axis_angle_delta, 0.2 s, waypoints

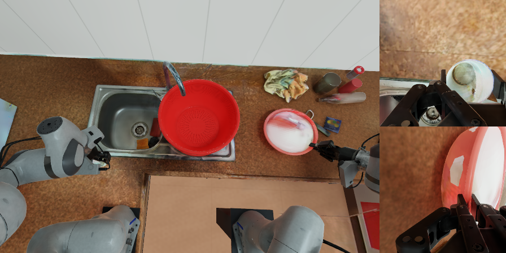R 373 -591 93, 46 54 -70, 47 52 71, 12. L 255 401 110, -17 -2 -98, -5 100 -1, 59. Camera 154 2 950, 32 0 -95, 4 -100 1

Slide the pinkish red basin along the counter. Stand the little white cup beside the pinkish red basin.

right position: 0.0 1.6 0.3; rotation: -0.59 -0.22 -0.78 2.0; gripper: 0.1
left position: 0.6 -3.9 1.9; rotation: 0.25 0.38 -0.89 2.6; gripper: 1.8
